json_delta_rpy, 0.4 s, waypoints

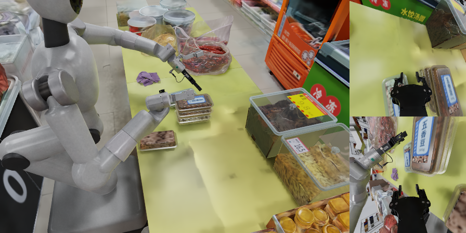R 388 25 153, 24 76 -60, 10 -63 -77, 50. L 595 147 100, 62 -31 -72, -4 -93 37, 45. Camera 242 -848 887, 16 70 -70, 98 -22 0

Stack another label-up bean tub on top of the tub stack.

{"right": {"position": {"x": -74.9, "y": 28.4, "z": -54.2}, "rotation": {"roll": -0.8, "pitch": 3.3, "yaw": 5.7}, "grip": 0.70}, "left": {"position": {"x": 28.7, "y": 48.0, "z": -28.8}, "rotation": {"roll": 7.7, "pitch": -1.1, "yaw": 1.2}, "grip": 0.62}}
